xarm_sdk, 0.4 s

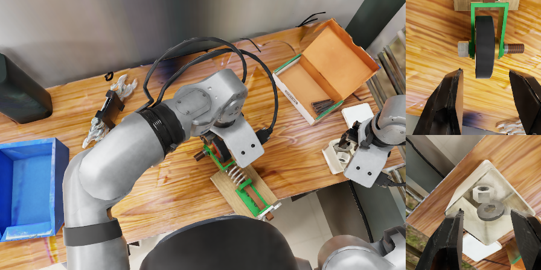R 177 -319 66, -1 0 -100, 68 73 -1, 43. L 271 -64 106, 0 1 -100, -34 94 1, 42. Camera 87 15 698, 30 -8 -95, -27 -96 0
right.set_servo_cartesian([176.7, -318.9, 66.1, -179.6, -0.2, 136.9])
right.set_gripper_position(455)
left.set_servo_cartesian([270.7, -64.3, 106.4, 179.6, 0.1, -160.0])
left.set_gripper_position(447)

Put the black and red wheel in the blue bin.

right.set_servo_cartesian([177.3, -318.2, 84.0, -180.0, -0.3, 136.7])
right.set_gripper_position(448)
left.set_servo_cartesian([267.6, -65.2, 89.4, 179.8, 0.6, -160.0])
left.set_gripper_position(445)
